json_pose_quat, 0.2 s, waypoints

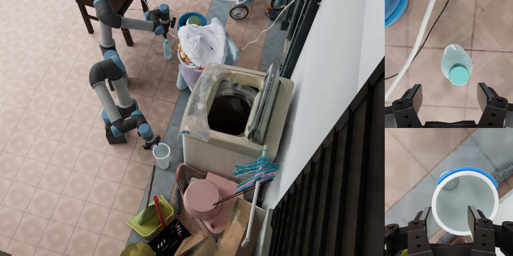R 307 -529 363, 9 6 -99, 86 50 11, 40. L 432 520 290, 0 0 -100, -26 -97 0, 60. Camera 498 -1606 2698, 3 46 -89, 100 -7 0
{"right": {"position": [0.307, -0.529, 0.363], "rotation": [0.025, 0.499, 0.865, 0.049], "gripper": 0.040}, "left": {"position": [0.432, 0.520, 0.290], "rotation": [0.000, 0.991, -0.131, -0.002], "gripper": 0.060}}

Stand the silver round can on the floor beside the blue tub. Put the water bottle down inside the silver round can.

{"right": {"position": [0.303, -0.552, 0.350], "rotation": [0.025, 0.500, 0.865, 0.040]}, "left": {"position": [0.433, 0.520, 0.291], "rotation": [0.002, 0.992, -0.130, 0.000]}}
